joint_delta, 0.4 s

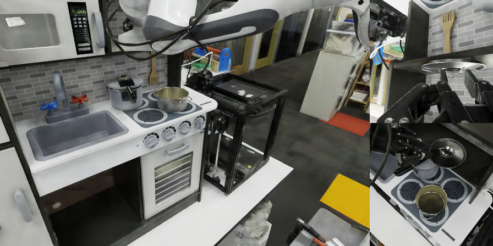R joints 4 15 18 -84 -61 118 78, 754 97 246, 64 -54 -54, 63 78 -4, 30. Camera 87 522 377, 65 -58 -49, -65 -76 4

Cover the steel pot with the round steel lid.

R500529493548497494489499
